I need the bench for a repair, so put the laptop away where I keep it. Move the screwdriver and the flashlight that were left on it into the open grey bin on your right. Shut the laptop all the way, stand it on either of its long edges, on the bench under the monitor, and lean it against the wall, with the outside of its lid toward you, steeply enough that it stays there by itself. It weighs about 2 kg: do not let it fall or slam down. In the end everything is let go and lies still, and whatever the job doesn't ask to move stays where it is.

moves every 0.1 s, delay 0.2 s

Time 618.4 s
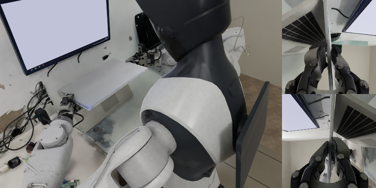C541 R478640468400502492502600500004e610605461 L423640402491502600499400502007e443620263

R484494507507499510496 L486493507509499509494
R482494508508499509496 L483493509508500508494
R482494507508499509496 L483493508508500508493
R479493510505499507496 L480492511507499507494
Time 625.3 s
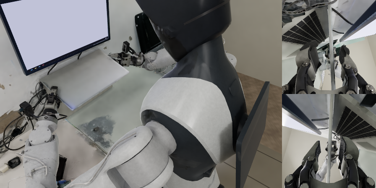C541 R454643483403481488479596517039e581616469 L400643416492483598518403484040e440636285

hold
R510502501 L500501491
R520503502 L501502483
R531505506 L502504474
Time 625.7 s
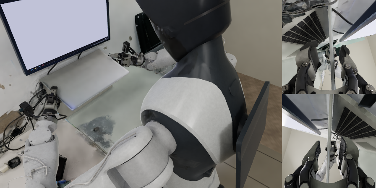C541 R454643483403481487479596517039e582616469 L400643415492482598518403484040e440635284

R535505506 L503504470501501500500
R527504505 L502504477
R525501502500501500460e524503494 L503503476
R528498499500501500460e529502492 L506501469
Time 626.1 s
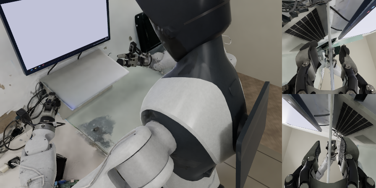C541 R467645485402482488480596517039e591616467 L400645404492482598518403483040e442633276

R521499502500501499473 L503502477
R510494494499502493493 L506500478
R506487487497504487500 L510496471
R506482489498503491500 L508498474
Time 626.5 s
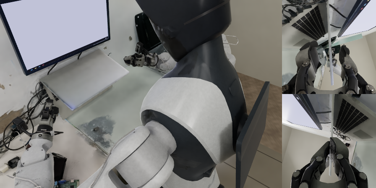C541 R474646484401487489486598516000e600615465 L402645395492481598518403483040e444628268

R505480489499502492500 L510497475e509488480
R503482487498503488500 L513493471e511483477
R503478487499503490500 L511494471
R503478486499503491500 L513494472
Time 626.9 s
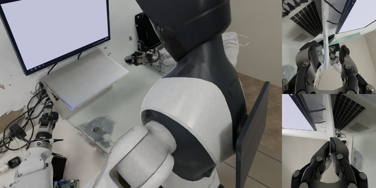C541 R476641479400505494505599512000e609611461 L405643383492481598518403483040e447622260

R503480486498504489500 L514493470
R503480487498503490500 L513494472
R495483479498504489500 L508498485
R489489472498505485500 L504501496
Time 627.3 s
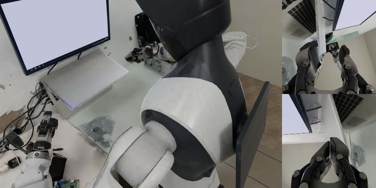C541 R477636474402520498519598509000e614609459 L409640373492481598519403482040e449613253

R481493464498502487500
R477497466499502490500
R477503467498502490500
R485500476499500494500
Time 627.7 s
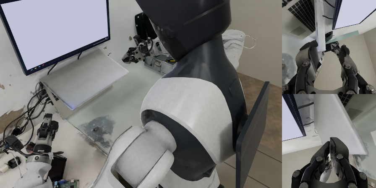C541 R473634464408539504539592503000e610608461 L411639370492481598518403483040e450609252

R485502479499500493500
R481507477498503489500
R478505471498502490500e456503512
R484511482500500495500e472509507
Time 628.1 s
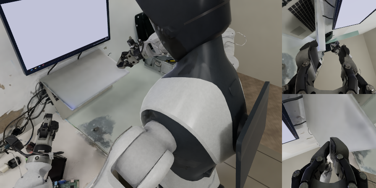C541 R466637455414551506551586498000e599607466 L411640370492481598518403483040e450609251

R489521492 Le502505499
R494523500 Le502506499
R497519500
R496522502
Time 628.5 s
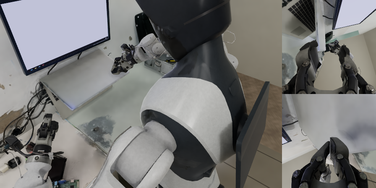C541 R460644449418557506557582497000e588609469 L411640370492481598518403483040e451609251

R495529503
R494533505
R493533506
R491531507
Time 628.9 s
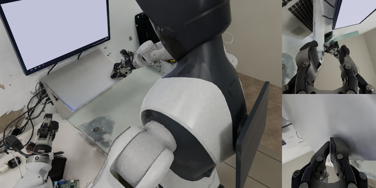C541 R458652450418556506556583497000e586611469 L411640370492481598518403483040e451610251

R490531508
R488530510
R486529511e487516499
R485527512e485516498
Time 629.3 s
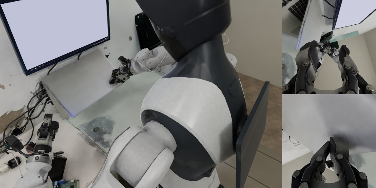C541 R454663453418557506557582497000e582615469 L411640370492481598518403483040e451610251

R484526513
R490515508
R490513508
R488512509
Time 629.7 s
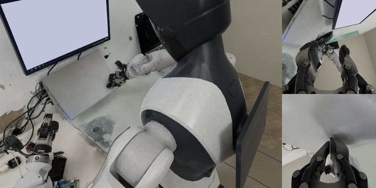C541 R448674458418557506557582497000e576620469 L411640370492481598518403483040e451610251

R488514510 Le502506499
R493508506 Le503506499
R494506505
R493506505
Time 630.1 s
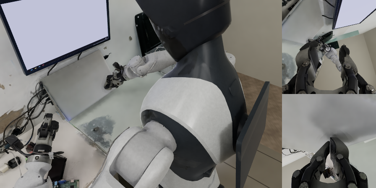C541 R444678461418557506557582497000e572622468 L411640370492481598518403483040e452611251

R493506506
R494505505
R495504504
R495504504
